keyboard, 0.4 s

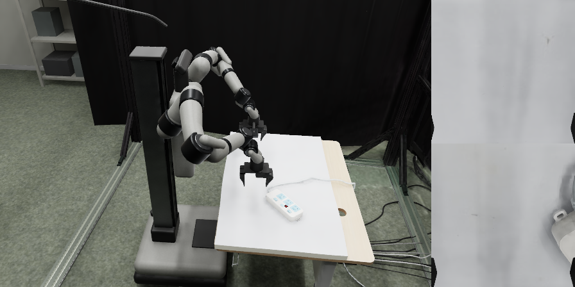R 168 986 1138, 1 100 2, 100 -1 -6, 89. L 185 995 1501, -2 100 2, -100 -2 6, 89. Base. Camera 1066, 0 56 83, 100 0 0

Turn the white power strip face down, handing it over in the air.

B 19 -3 0.0
